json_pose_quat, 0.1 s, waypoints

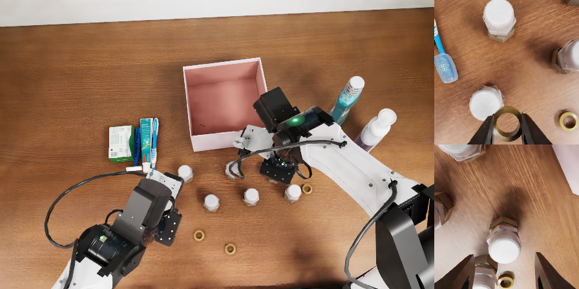R 289 -108 77, 6 3 -100, 89 -44 4, 44. L 201 134 86, 46 -20 -87, -41 -91 0, 20. Camera 18 17 894, 37 0 -93, -4 -100 -2
{"right": {"position": [0.289, -0.108, 0.077], "rotation": [0.005, 0.849, 0.527, 0.034], "gripper": 0.044}, "left": {"position": [0.201, 0.134, 0.086], "rotation": [0.054, 0.944, -0.204, 0.252], "gripper": 0.020}}

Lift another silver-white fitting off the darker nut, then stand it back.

{"right": {"position": [0.285, -0.113, 0.072], "rotation": [0.006, 0.847, 0.531, 0.026]}, "left": {"position": [0.202, 0.134, 0.087], "rotation": [0.056, 0.944, -0.204, 0.252], "gripper": 0.009}}
